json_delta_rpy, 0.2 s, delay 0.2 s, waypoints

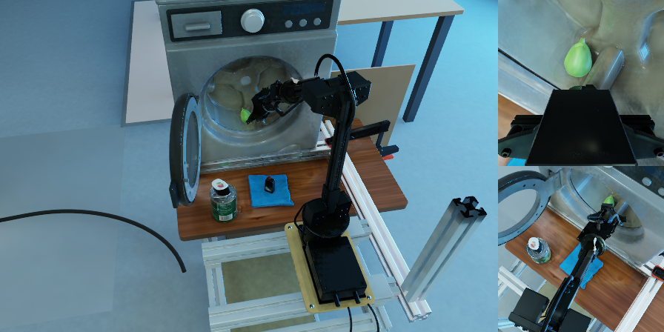R 343 85 150, 55 21 -81, 50 -86 13, 0. Camera -459 236 806, 69 -11 -72, -16 -99 0

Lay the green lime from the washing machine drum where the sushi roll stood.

{"arm": {"position": {"x": 7.2, "y": 6.6, "z": 3.2}, "rotation": {"roll": 5.4, "pitch": 0.2, "yaw": -4.6}, "grip": 0.99}}
